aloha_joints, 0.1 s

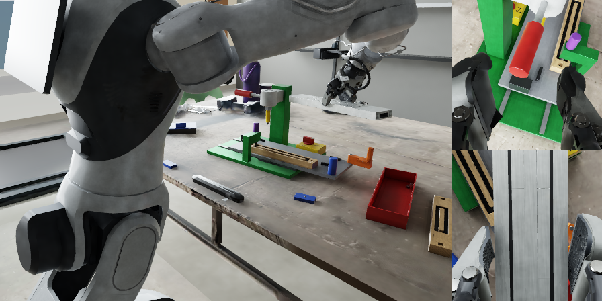R joints 40 -38 -38 -83 6 -46 40, 510 -230 231, 21 54 -82, 95 -32 4, 60. L joints -29 -22 38 -99 1 -38 -1, 470 173 258, 34 -86 -38, -90 -42 14, 46. Camera -370 -711 445, 64 68 -36, 73 -68 0
[-0.514, -0.387, 0.671, -1.733, 0.019, -0.661, -0.021, 0.38, 0.690, -0.659, -0.671, -1.450, 0.102, -0.809, 0.703, 0.50]

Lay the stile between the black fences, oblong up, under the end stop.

[-0.408, -0.458, 0.641, -1.616, 0.275, -0.710, 0.231, 0.38, 0.635, -0.523, -0.673, -1.635, -0.025, -0.711, 0.668, 0.15]
